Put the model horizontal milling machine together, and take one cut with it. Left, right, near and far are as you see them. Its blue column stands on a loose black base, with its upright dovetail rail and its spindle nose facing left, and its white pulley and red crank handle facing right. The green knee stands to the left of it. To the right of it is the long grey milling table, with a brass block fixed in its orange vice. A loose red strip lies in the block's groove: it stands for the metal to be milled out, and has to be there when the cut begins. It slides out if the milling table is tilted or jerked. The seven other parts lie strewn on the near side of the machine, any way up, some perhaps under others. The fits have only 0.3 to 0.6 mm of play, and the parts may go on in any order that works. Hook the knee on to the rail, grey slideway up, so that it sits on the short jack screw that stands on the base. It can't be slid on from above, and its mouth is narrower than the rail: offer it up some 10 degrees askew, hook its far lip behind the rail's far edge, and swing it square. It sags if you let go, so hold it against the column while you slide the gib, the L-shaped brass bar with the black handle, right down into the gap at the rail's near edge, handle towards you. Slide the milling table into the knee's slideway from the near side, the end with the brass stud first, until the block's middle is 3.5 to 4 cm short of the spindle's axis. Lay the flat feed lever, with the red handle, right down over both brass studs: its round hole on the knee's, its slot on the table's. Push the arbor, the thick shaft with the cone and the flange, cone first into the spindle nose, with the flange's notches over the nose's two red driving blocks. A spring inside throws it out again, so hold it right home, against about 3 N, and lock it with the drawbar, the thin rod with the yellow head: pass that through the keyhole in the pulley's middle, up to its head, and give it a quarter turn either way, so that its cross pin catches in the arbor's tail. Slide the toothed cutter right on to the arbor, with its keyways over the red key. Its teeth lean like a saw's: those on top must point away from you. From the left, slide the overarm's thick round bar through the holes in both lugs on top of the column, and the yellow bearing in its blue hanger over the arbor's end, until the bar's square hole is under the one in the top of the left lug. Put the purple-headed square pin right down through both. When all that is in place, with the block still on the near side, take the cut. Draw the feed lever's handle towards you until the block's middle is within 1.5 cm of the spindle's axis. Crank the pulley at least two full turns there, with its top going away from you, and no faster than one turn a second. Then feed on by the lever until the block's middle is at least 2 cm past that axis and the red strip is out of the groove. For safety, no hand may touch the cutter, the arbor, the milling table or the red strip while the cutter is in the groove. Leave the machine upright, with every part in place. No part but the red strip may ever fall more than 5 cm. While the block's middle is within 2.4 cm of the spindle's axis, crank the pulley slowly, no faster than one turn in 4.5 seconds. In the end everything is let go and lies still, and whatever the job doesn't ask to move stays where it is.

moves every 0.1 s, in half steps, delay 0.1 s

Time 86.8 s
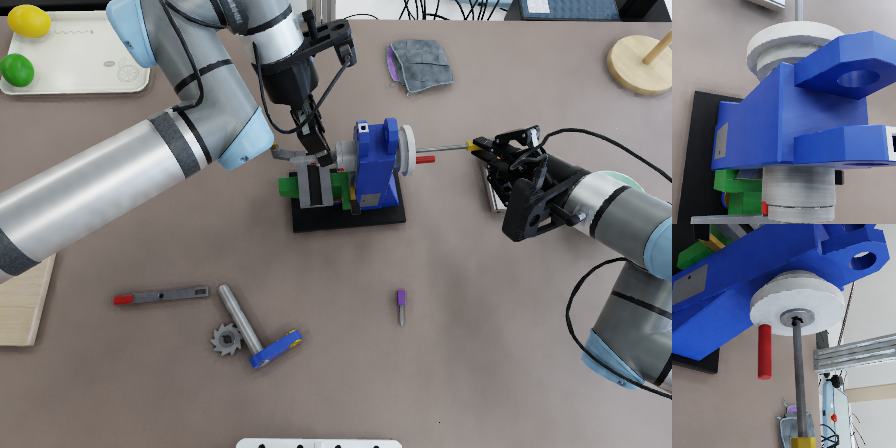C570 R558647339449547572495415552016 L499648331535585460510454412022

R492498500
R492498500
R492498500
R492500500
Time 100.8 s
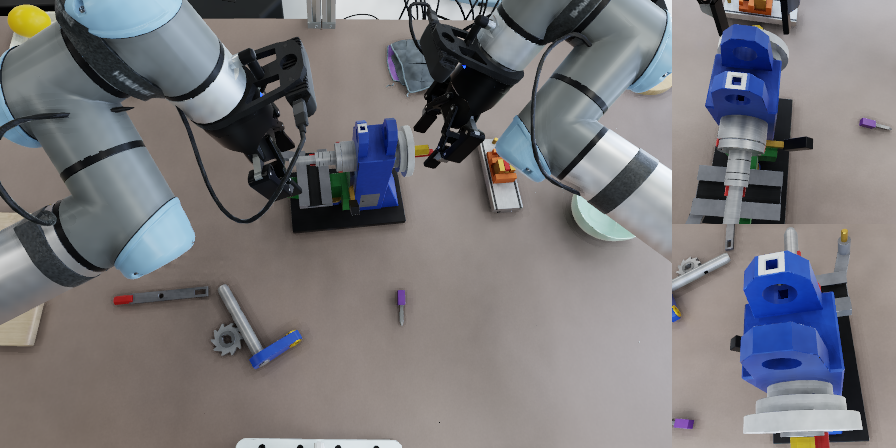C570 R536648336460589476490522597073 L488631317537593498516491402072

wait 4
L500510498
L493536486502498500500
L480574469506498498500
L467618444510496497500
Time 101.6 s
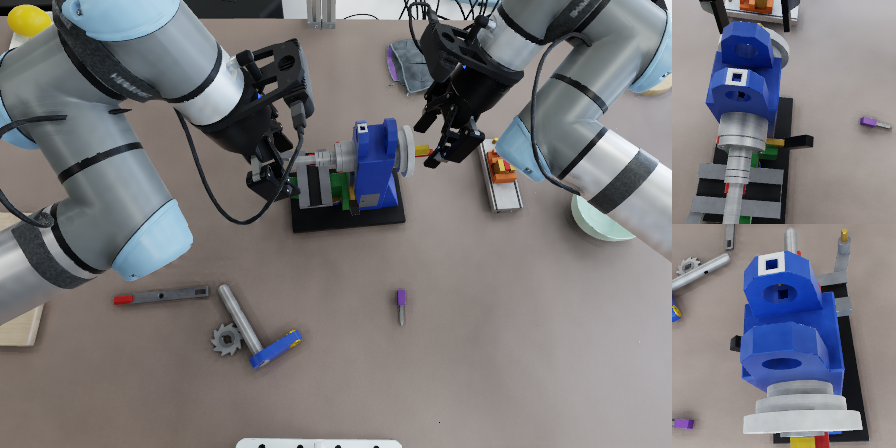C570 R536648336460589476490522597073 L488633316537593498516491402072

L451654419512494495500
L436678389516492491500
L418690364515490487500
L401688341517488483500
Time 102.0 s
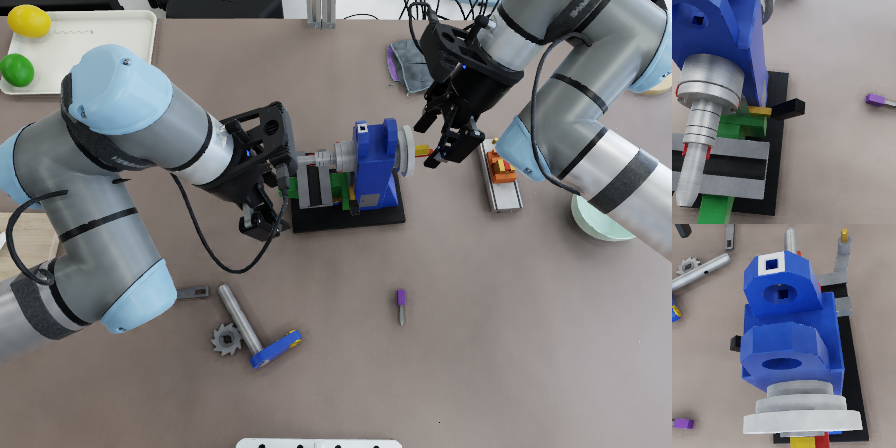C570 R536648336460589476490522597073 L482650308539592503519496402072

L421640372513490485500
L410624361511488483500
L400606355511486481500
L383592342511482477500
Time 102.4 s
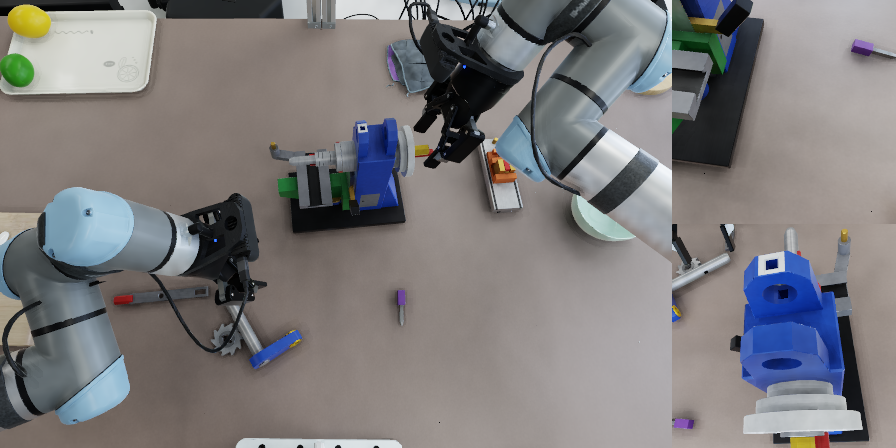C570 R536648336460589476490522597073 L471670292544589511523501403072

L373574339509480473500
L371550347507480474500
L378528365505482474500
L396512390503484478500
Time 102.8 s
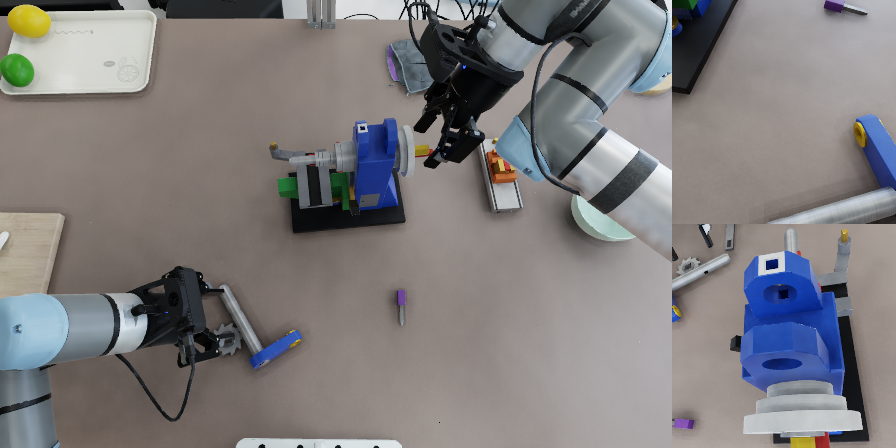C570 R536648336460589476490522597073 L457680273551584518531502405072

L421502420501488482500
L449498449501492488500
L470496472500496492500
L485498485
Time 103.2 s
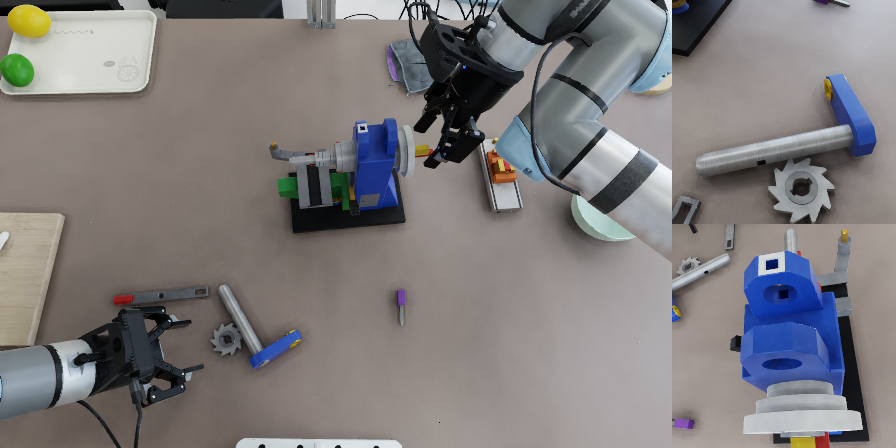C570 R536648336460589476490522597073 L447681262556580522536500407072

L494498492
L498498496
hold
hold
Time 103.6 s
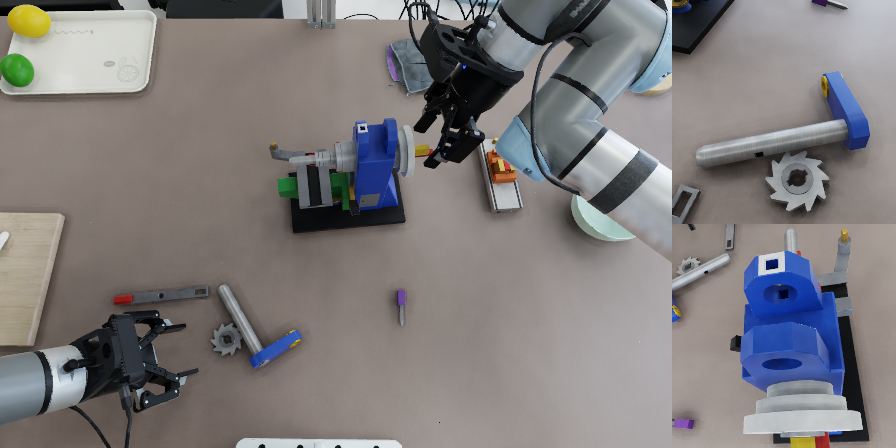C570 R536648336460589476490522597073 L445680261557579522537500407072

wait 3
L510506501502500498500
L533520512505500490500
L559534523511500479500
L584544531514500469500
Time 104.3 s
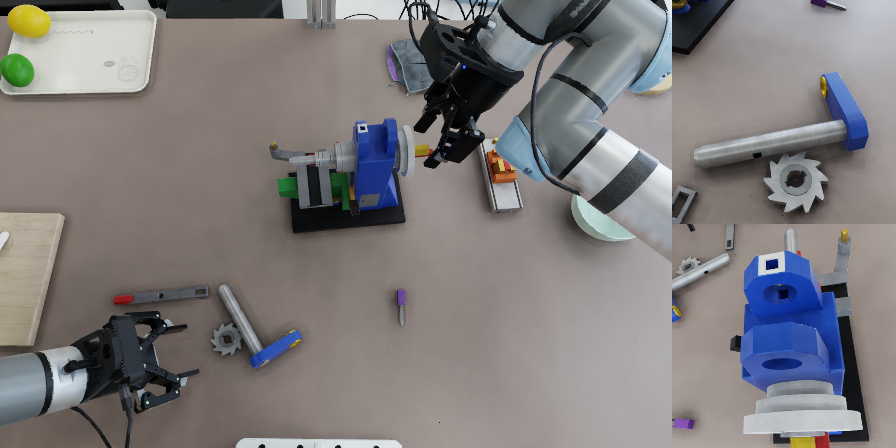C570 R536648336460589476490522597073 L446681261559578523536500407072

L592544535516500465500
L580536532512498467500
L557524523509498477500
L535514514505498486500
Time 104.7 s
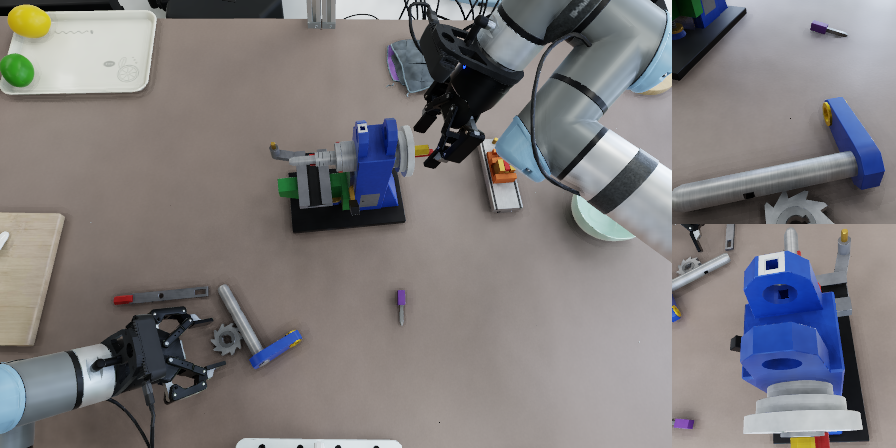C570 R536648336460589476490522597073 L456686265568568527537500407072

L521508509504500492500
L510504505
L506502504
L504500502
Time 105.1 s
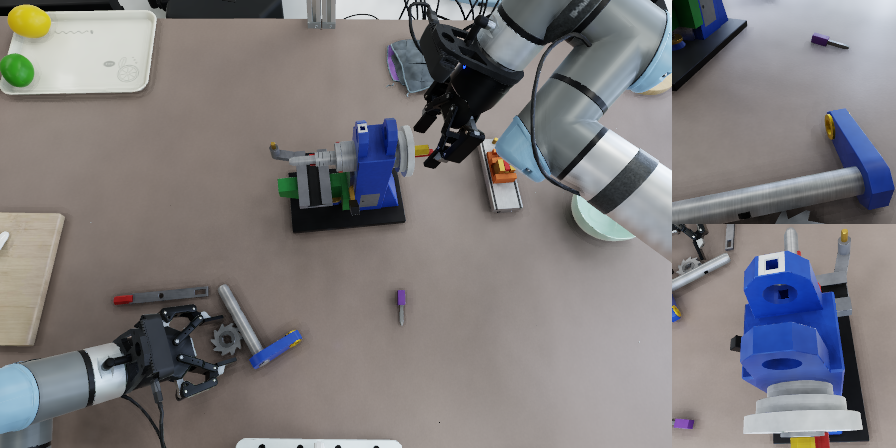C570 R536648336460589476490522597073 L459688266571565528537500407072

hold
hold
hold
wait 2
L498500500500500500460
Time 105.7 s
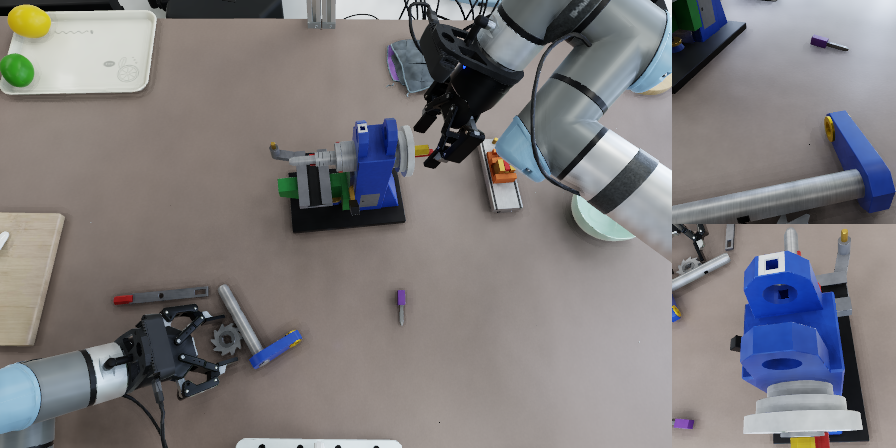C570 R536648336460589476490522597073 L460688266571564528537500407072

L498500500500500500460
L498500500500500500460
hold
L498500500500500500460
